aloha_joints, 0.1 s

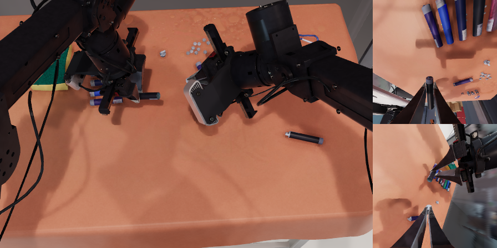R joints 24 105 67 -10 -33 -100, 390 -44 117, 28 70 -66, 60 41 69, 3. L joints -25 130 112 -69 18 -99, 384 61 79, -14 -29 -95, 95 -30 -5, 12. Camera -31 -9 850, 42 -2 -91, -4 -100 0
[-0.433, 2.264, 1.961, -1.211, 0.309, -1.734, 0.15, 0.411, 1.825, 1.161, -0.178, -0.574, -1.744, 0.03]

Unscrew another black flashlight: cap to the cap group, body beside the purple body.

[-0.436, 2.260, 1.946, -1.226, 0.189, -1.834, 0.00, 0.362, 1.939, 1.363, -0.470, -0.479, -1.380, 0.00]
